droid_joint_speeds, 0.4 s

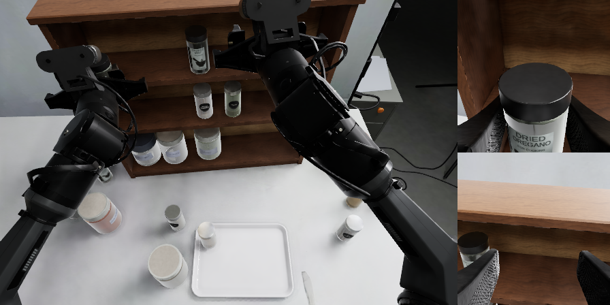R joints 51 97 -119 -51 50 42, 424 -72 533, 98 11 -14, 12 -99 2, 63. L joints -25 88 -97 60 51 -61, 447 214 449, 97 16 -19, 16 -99 1, 43. Camera 9 -3 778, 58 -2 -81, -6 -100 -2

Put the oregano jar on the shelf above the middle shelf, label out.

[0.00, 0.00, 0.00, 0.00, 0.00, 0.00, 0.36, 0.07, 0.04, -0.07, -0.04, -0.02, 0.05, 1.00]
